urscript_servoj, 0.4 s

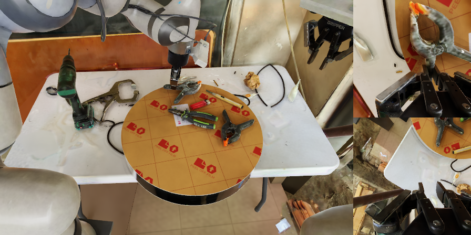R joints 14 -26 -14 -131 -7 107 50, 422 -321 343, 0 0 -100, 73 68 0, 31. L joints 2 28 -29 -107 25 126 -128, 574 78 106, -1 13 -99, -100 3 1, 15. Camera -116 -4 694, 66 7 -75, 10 -100 -1
servoj([0.2465, -0.4459, -0.2456, -2.2948, -0.1176, 1.8647, 0.8748]) # right
rq_move(167) # right
servoj([0.0414, 0.4832, -0.4977, -1.8707, 0.4366, 2.1914, -2.2289]) # left
rq_move(211) # left

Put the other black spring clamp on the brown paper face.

servoj([0.0365, 0.4660, -0.4964, -1.8995, 0.4405, 2.2043, -2.2735]) # left
rq_move(255) # left
